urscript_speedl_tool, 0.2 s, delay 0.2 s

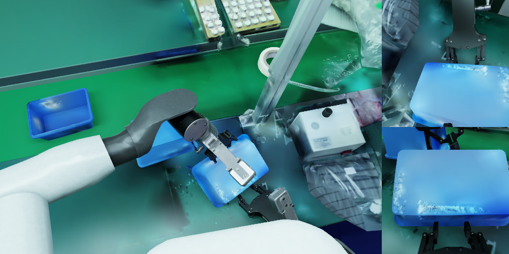R 166 817 185, -54 42 72, 80 0 60, 43. L 100 736 285, 44 90 6, -68 37 -63, 0. Camera 833, 0 90 44, 100 0 0

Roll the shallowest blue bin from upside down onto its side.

speedl(in_tool([-0.006, 0.001, -0.013, 0.00, 0.00, 0.00]), a=5) # right
rq_move(95) # right
speedl(in_tool([0.047, -0.009, -0.020, 0.00, 0.00, 0.00]), a=5) # left
rq_move(255) # left
